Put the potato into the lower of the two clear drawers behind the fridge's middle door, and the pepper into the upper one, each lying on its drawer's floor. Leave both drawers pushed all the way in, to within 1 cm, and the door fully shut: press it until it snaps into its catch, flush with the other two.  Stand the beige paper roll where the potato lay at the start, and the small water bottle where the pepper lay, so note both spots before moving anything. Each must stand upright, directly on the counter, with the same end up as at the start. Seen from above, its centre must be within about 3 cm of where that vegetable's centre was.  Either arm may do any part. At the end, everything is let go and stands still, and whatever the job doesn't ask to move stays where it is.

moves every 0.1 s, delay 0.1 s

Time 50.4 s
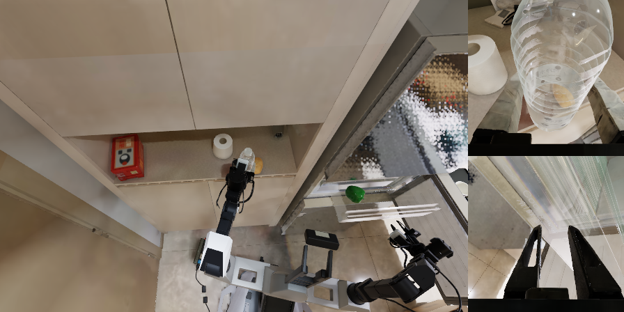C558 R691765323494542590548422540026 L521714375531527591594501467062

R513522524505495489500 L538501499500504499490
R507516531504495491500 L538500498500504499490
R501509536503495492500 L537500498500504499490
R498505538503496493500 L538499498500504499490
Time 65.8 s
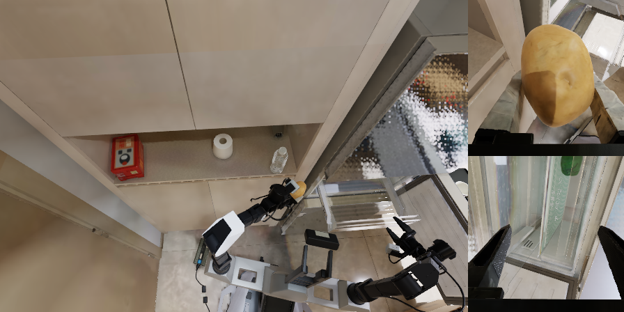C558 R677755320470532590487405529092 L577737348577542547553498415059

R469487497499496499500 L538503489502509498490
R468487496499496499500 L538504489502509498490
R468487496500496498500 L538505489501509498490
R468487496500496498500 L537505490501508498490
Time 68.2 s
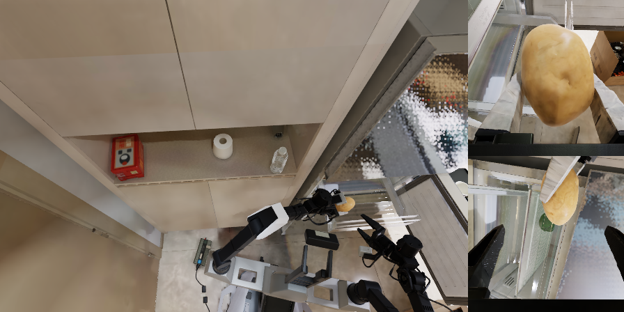C558 R635738316458537583480407532100 L628747336592535515517500401059

R499500498 L501497499
R499500498 L501497499
L501497499
L501497499
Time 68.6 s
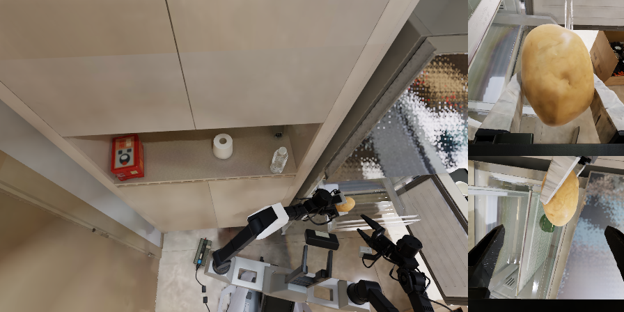C558 R635738316458538583480407532100 L628747336592535515517500401059

L501498499
hold
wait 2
R497501513500506500500
R495502525500513500500
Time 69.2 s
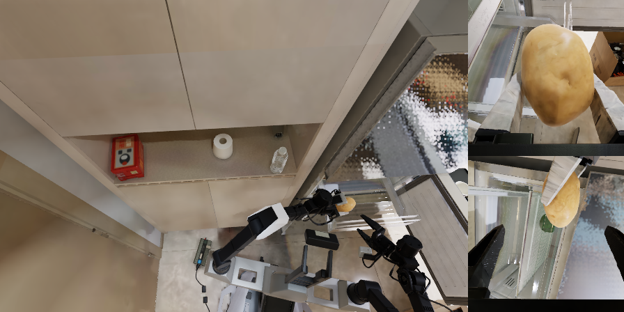C558 R636738318464538585481408534100 L628747336592535515516500401059

R486505529501507500500
R484512528
R491511518499500500500
R493510515
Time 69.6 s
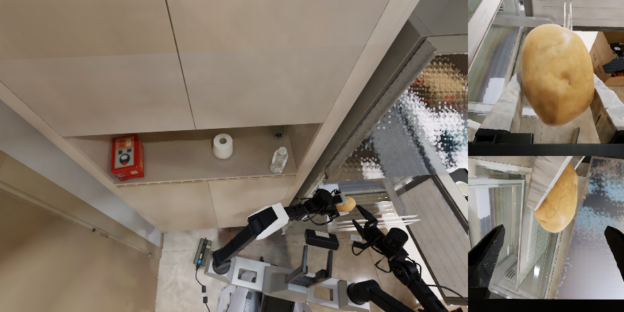C558 R633740327469537588483407533100 L628747336592535515516500401059

R493508515
R493509517
R495509513
R496507510
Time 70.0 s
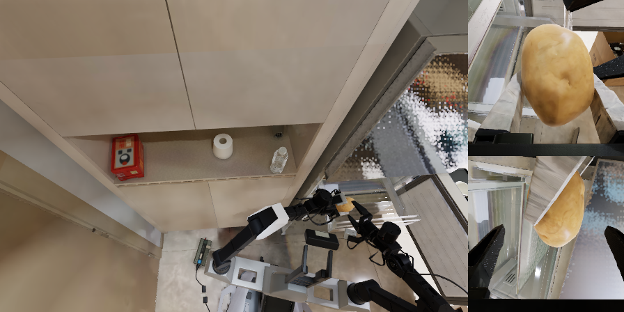C558 R630742333470537588484407533100 L628747336592535515516500401059

R497505509
R497505508
R497505508
R497504507
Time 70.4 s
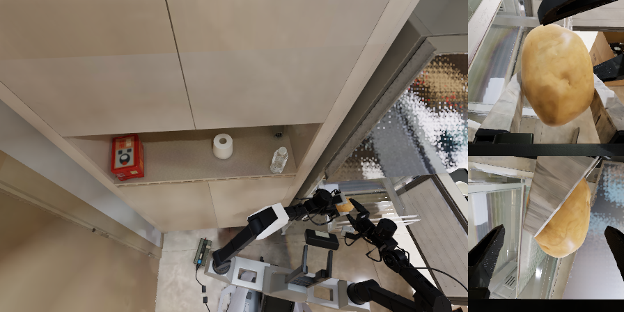C558 R629743336470537588484407533100 L628747336592535515516500401059

R497505507
R497504505
R498503503499500500460
R499502501499500500460
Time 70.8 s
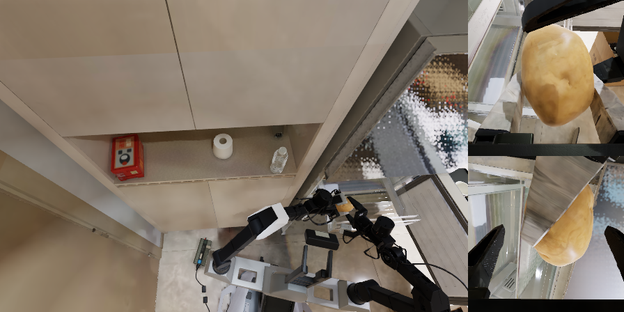C558 R629745338470537588484407534087 L628747336592535515516500401059

R499501501500500500460
R499501500500500500460
R499502500499500500460
R499501500500500500460
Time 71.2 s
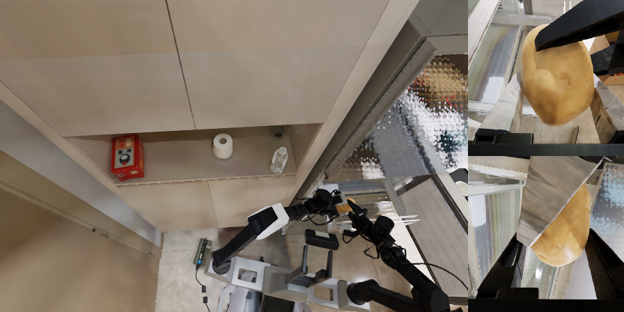C558 R629744338470537588484407533053 L628747335592536515516500401059

R499501500500500500460
R499501500500500500460
hold
hold
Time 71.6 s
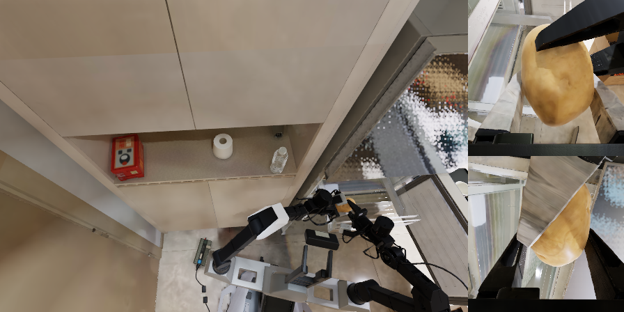C558 R629744338470537588484407533052 L628747336592536515516500401059

hold
hold
L500499500500501499525
L500499500500501499525
L500500500500500500521
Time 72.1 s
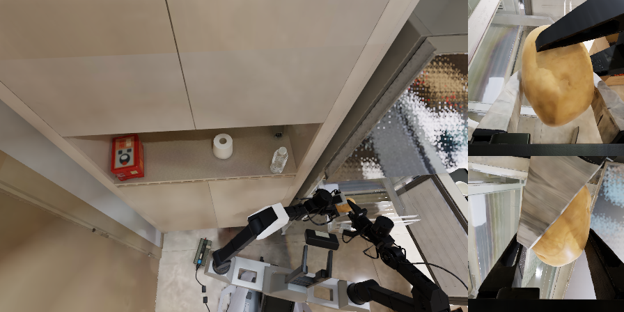C558 R628745338470537588484407534052 L629747336593534515516500401079

R501498500 L499503500500500501505
R501498500
R501498501
hold
L487496497
L474491496
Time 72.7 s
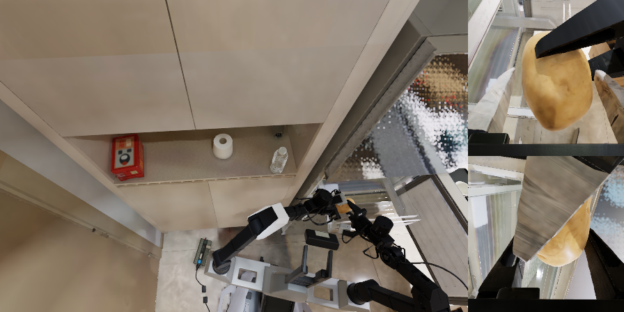C558 R628745338470537588484407534052 L628748335592535514516500401083

L465485495
L463480497
L464484497501498499500
L465487499501496499500
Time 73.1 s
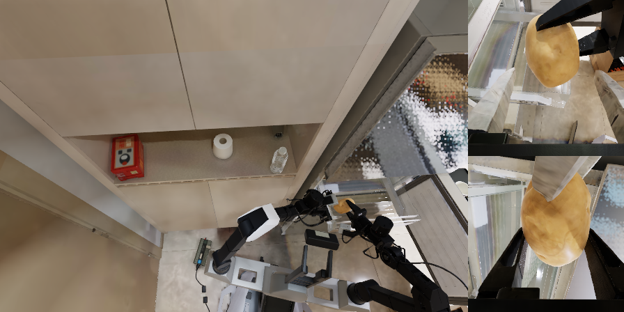C558 R628745338470537588484407534052 L614742333592535515516500401083

L464488502501493499500
L464488505502490498500
R509505503496502500490 L464488506502489498509
R517509505493504499490 L464489506502489498509
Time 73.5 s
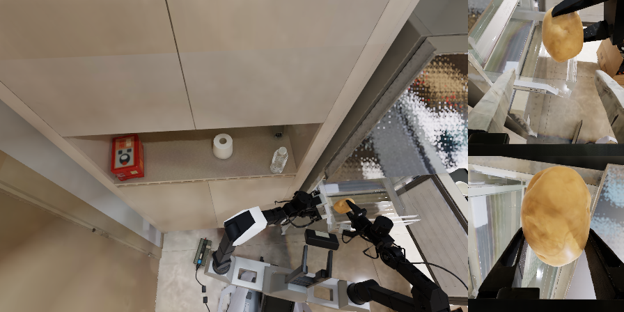C558 R629745338470538587484408534052 L603739334591534525525502403085

R522511508492505499490 L463489507502488498506
R522511508492505499490 L463488507502488497500
R523512509492506498490 L464488506502488497500
R522512508492505498490 L464489507502488497500
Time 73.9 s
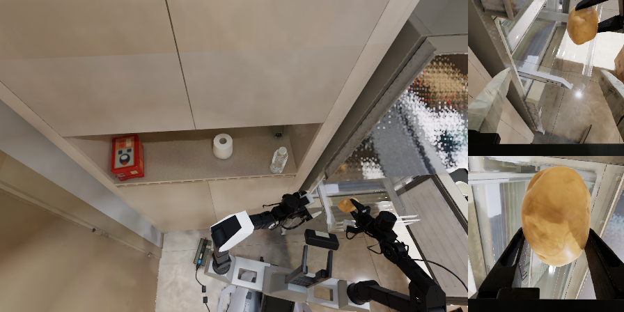C558 R638750341477549584486413546052 L587734337586530542543505410092

R522512508492505499490 L464489507502488498500
R523511508492505499490 L464489507502488498500
R522512509493505499490 L464488506502488497509
R522512509493505499490 L464489507502488497509
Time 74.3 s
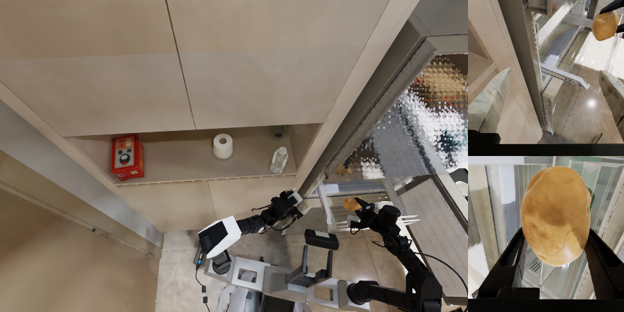C558 R645754343482557580487418555052 L575730340579526555556506417094

R521514508492505498490 L464490508502488497505
R520514508492505498490 L464490509502488498500
R519515509493505499490 L464491510502488498500
R520516509493505499490 L464490512502487497500
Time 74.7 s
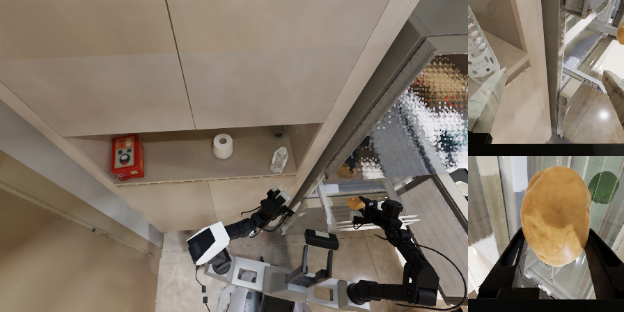C558 R653760347488566575490424565052 L560726344569521570570507429100

R519517508493504499490 L464493514502487497500
R517518508493504499490 L465493515502487498500
R516519509494505499490 L465494517502487498500
R515520509494504499490 L466493517502487497500
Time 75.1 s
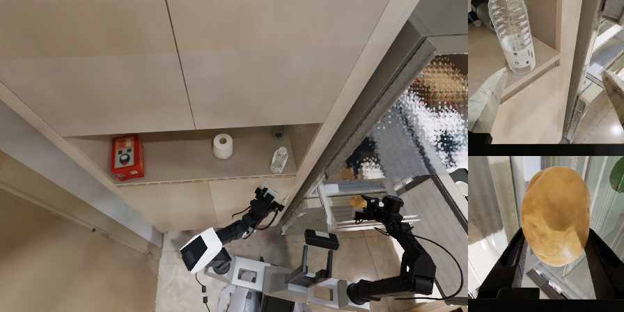C558 R660767350493572569493431572052 L547723350556517581582506442100

R514521509494504499490 L466495519502487498500
R514521509495504499490 L467495520503488498500
R512521509495503500490 L468496522503487497500
R511522509495504500490 L468497523502487498500
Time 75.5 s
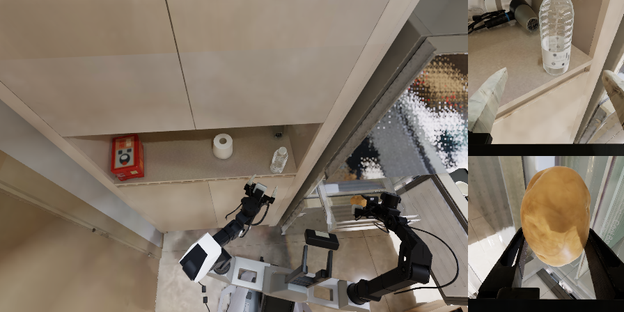C558 R664774352496577564496436577052 L536722357544514589589506455100

R511522510496504499490 L470498524502488498500
R510522509496503499490 L470497525502487498500
R510522509496503500490 L470499525502487498500
R510522510497503500490 L471500526502488498500
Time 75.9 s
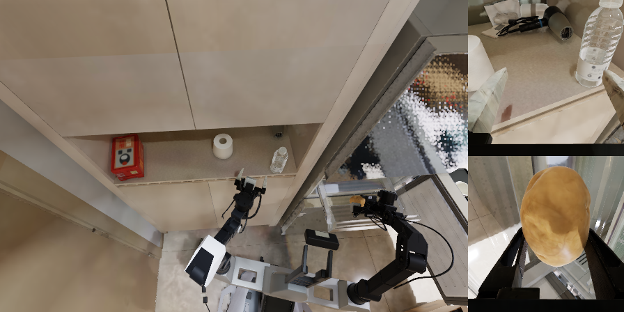C558 R668784356499581559499441581052 L523720366527509596596504473100

R509523510497503500490 L470500526502488498500
R508524510496503500490 L471502526501488498500
R506524510496503499490 L471503526501489498500
R505523510497502499490 L472503526502490498500
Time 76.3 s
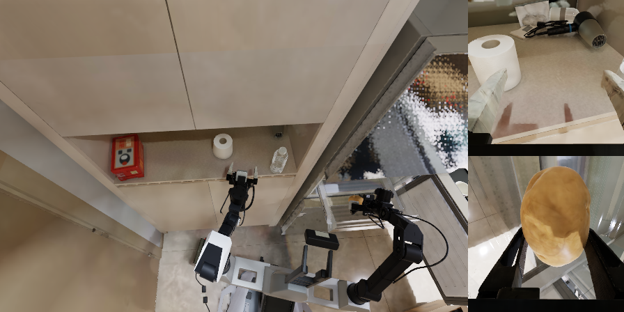C558 R672793359502584554502446584052 L512720376512507599599502487100

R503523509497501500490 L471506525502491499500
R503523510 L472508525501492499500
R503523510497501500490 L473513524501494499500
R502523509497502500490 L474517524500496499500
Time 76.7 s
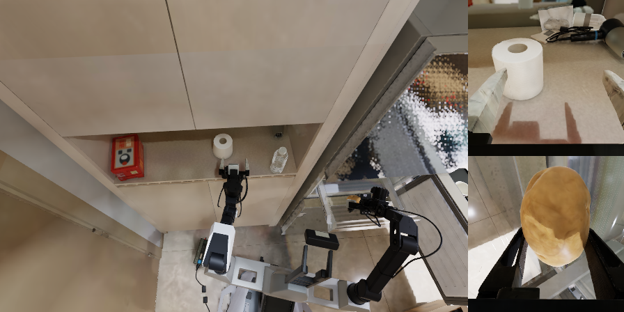C558 R673801363502586551503449586052 L502722385503503600600501497100

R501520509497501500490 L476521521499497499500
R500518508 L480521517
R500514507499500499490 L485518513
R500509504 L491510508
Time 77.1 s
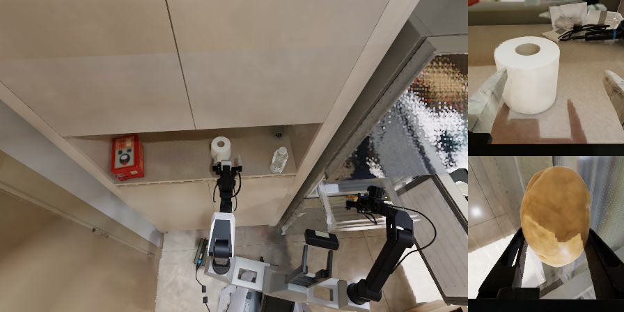C558 R674808365503587548505451587052 L494729392501504600600500499100

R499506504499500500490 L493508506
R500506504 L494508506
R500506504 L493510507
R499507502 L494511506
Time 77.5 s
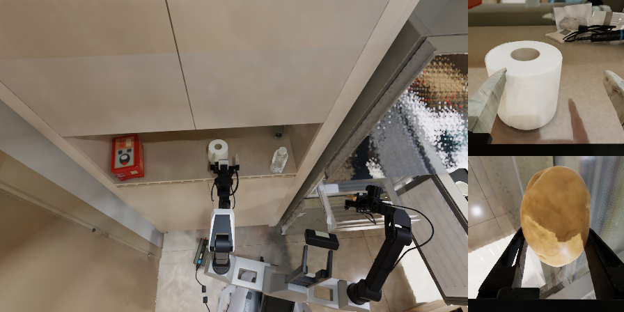C558 R674811366503588548505452588052 L492730394500501600600500500100

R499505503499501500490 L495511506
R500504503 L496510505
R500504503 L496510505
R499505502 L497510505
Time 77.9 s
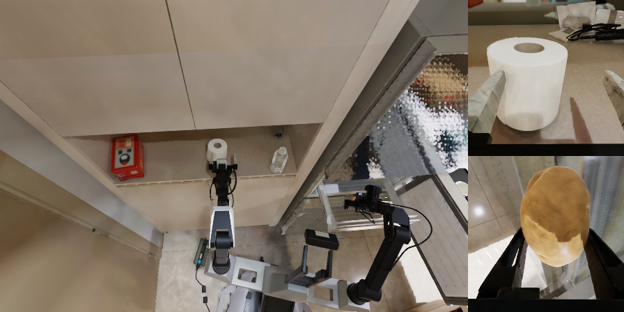C558 R674812367503588547506453588052 L490732396500501600600501500100

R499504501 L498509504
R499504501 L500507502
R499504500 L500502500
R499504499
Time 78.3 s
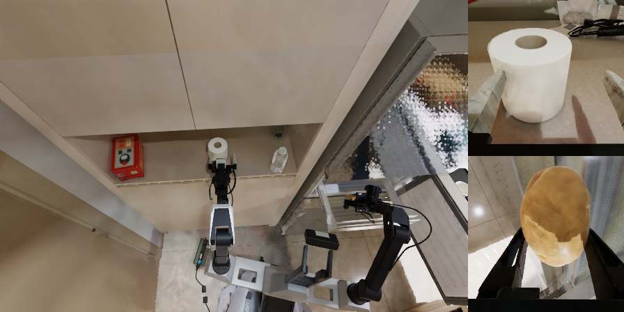C558 R674812368503588548506452588052 L490734397500503600600500500100

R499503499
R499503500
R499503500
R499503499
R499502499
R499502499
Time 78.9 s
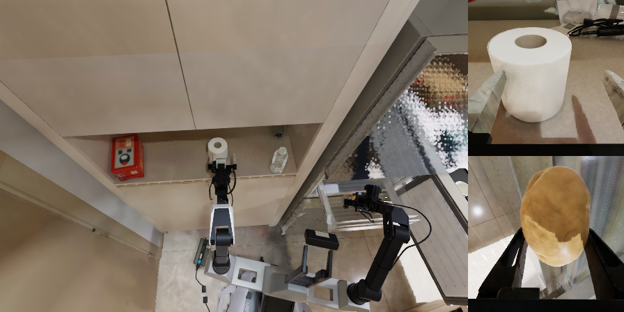C558 R674812368503588548505452587052 L490734397500503600600500500100

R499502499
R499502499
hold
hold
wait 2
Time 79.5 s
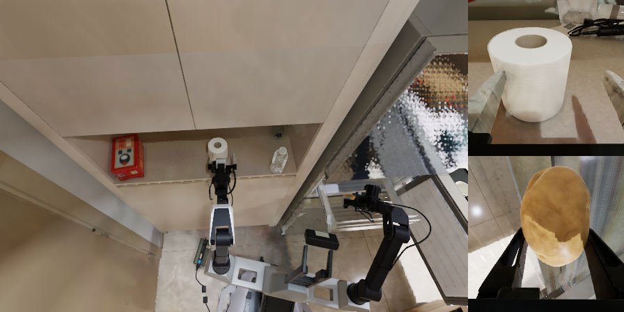C558 R674812368503587549505451587052 L489734397500503600600500500100

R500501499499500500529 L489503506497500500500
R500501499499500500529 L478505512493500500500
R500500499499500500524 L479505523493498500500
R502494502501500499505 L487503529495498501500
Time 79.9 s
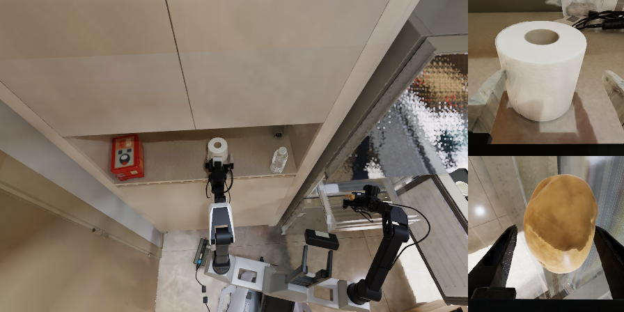C558 R674814368503588547505453588079 L484736401500511599600500500100

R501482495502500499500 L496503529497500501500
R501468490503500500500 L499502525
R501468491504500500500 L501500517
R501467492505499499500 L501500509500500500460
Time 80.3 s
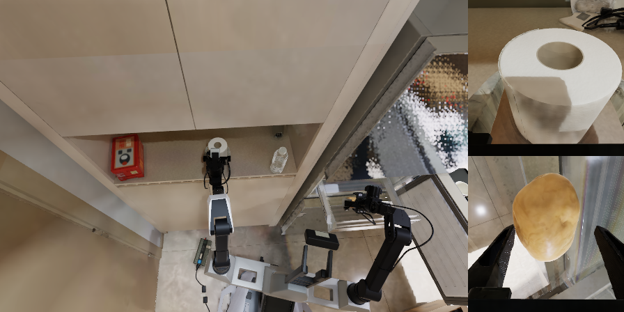C558 R673808365503588547505453588080 L482738409500514599600500500100

R501466488504499499500 L502499503500500500460
R501471490503500500500 L501499502500500500460
R502468491504500500500 L501498501500500501460
R501469490504499500500 L501498501500500501460
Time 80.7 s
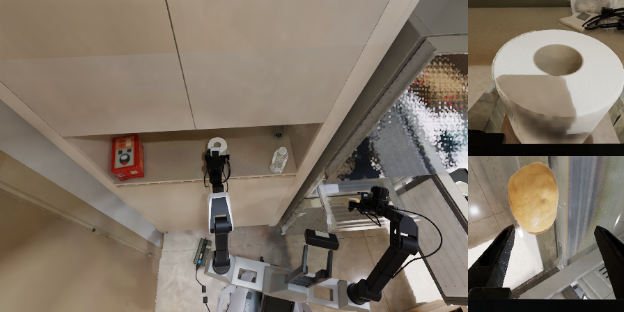C558 R673797360503586551505449586080 L483738410500514599600500500087

R501470489503499500500 L501498501501500500460
R502480495503500499500 L501498501
R502491500
R502496502 L501494500
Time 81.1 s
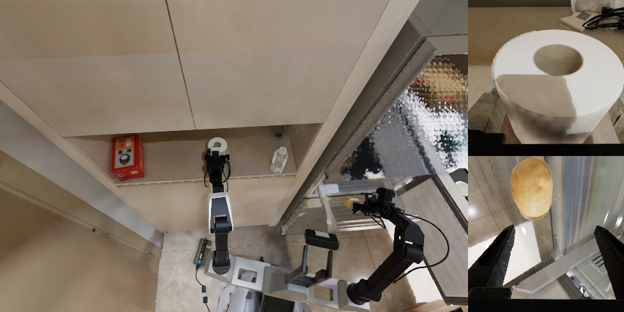C558 R673790357502585553504447585080 L483738410500514599600500500087

R501498501 L501487500
R501497501 L501487500
R501497501 L500487497
R501498501 L500485495
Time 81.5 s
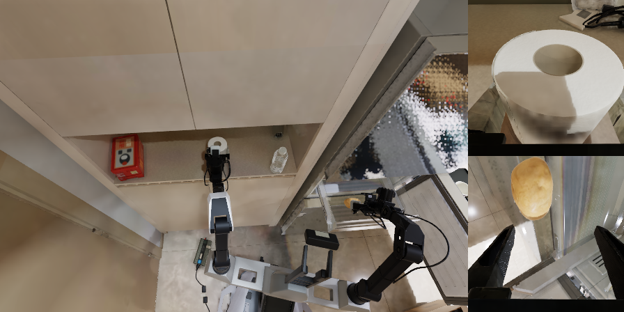C558 R673790357502585552504448585080 L483737411500517599600499500087

R501498501 L500483494
R501498501 L500483495
L499485495
L499485496
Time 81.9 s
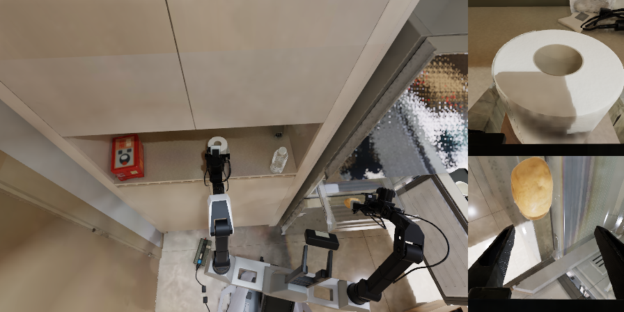C558 R673790357502585552504448585080 L483734409500517599600499500087

L499485495
L499487496
L498489498
L498492499
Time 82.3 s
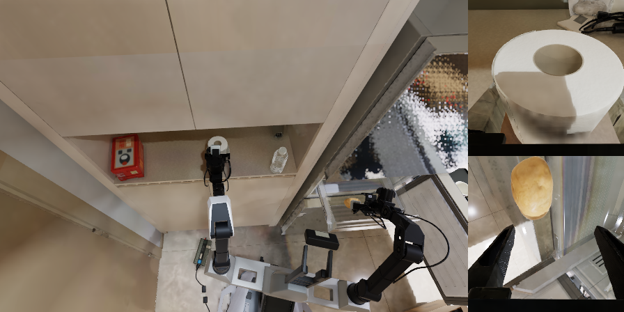C558 R673790357503585552504448585080 L483732408500517599600499500087

L498493499
L499494499
L499494499
L499494499
L499496499
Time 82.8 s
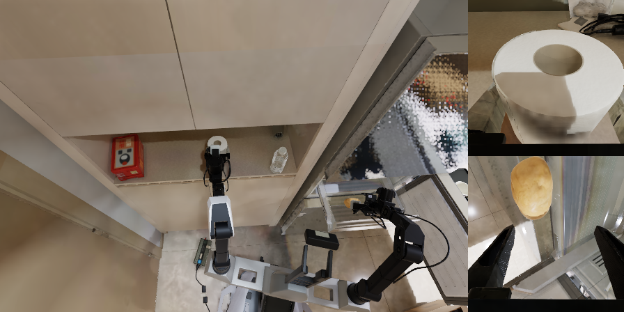C558 R673790357503585552504448585080 L483731408500516599600500500087

L500498500
hold
hold
hold
R503488492503499500480
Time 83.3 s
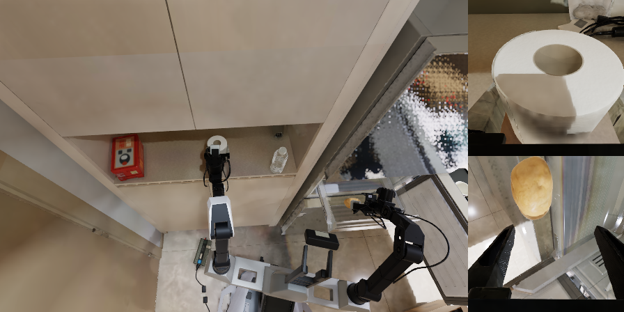C558 R673790357503585552504448585080 L483730408500515599600500500087

R506476484505499500480
R509468479507499500489
R505478486505499500500
R506483481504500500484
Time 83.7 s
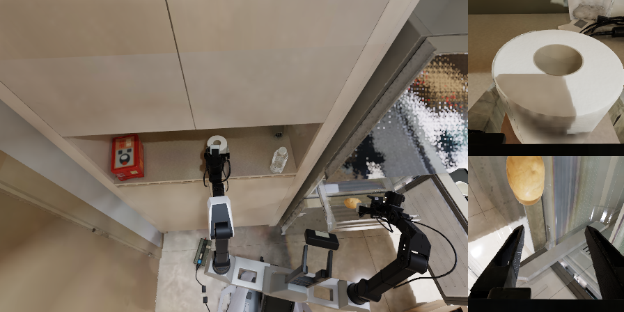C558 R676780352503581559502441581061 L483730408500515599600500500087

R507482476506498501484
R509481475506499501491
R510486473507499500491
R511493470508498500492
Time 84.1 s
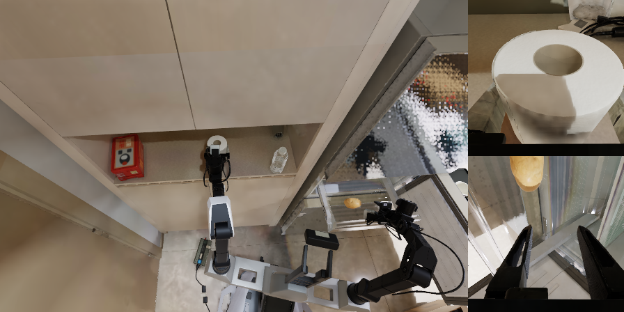C558 R678774344500576565500435576043 L483730408500515599600500500087

R513501465507498501484
R513504465507498501488
R513508465507499501494
R513510465507499500500
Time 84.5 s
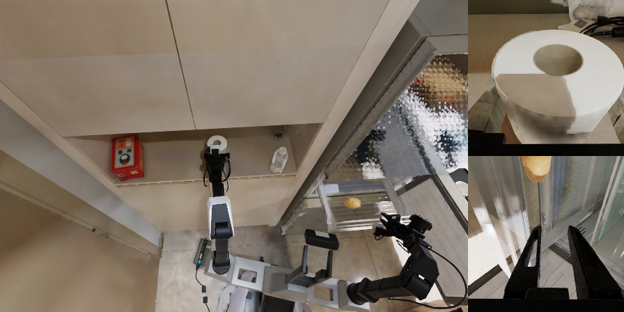C558 R683774330496568574496426568026 L483730408500515599600500500087

R514517469506500501500
R514522473505500501500
R512531483503500501500
R511536491501501502500
